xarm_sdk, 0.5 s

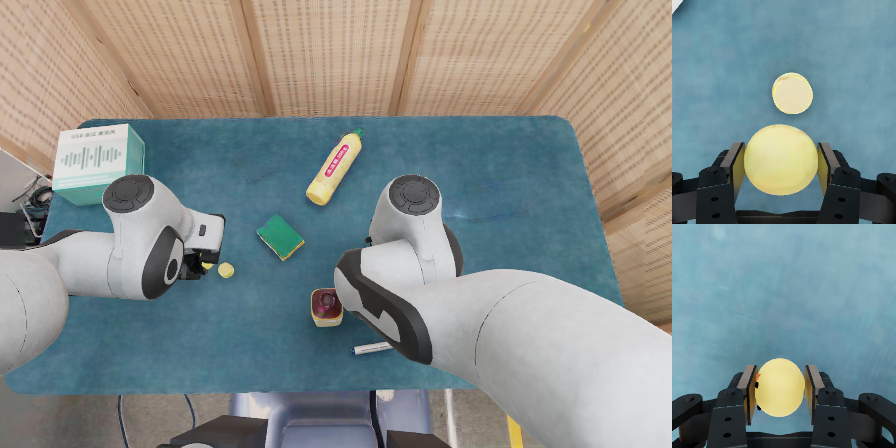R 466 -91 90, 0 2 -100, -93 -36 0, 31. L 437 302 76, -2 1 -100, -100 -3 2, 45. Camera 242 -6 876, 35 3 -94, 8 -100 0
right.set_servo_cartesian([465.8, -91.3, 90.4, -179.9, 0.9, -69.0])
right.set_gripper_position(306)
left.set_servo_cartesian([437.4, 302.2, 75.7, 179.1, 0.4, -88.5])
left.set_gripper_position(450)

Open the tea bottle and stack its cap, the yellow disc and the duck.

right.set_servo_cartesian([465.6, -91.3, 90.6, -179.9, 0.9, -68.9])
right.set_gripper_position(0)
left.set_servo_cartesian([437.3, 299.4, 79.1, 180.0, 0.1, -89.1])
left.set_gripper_position(49)
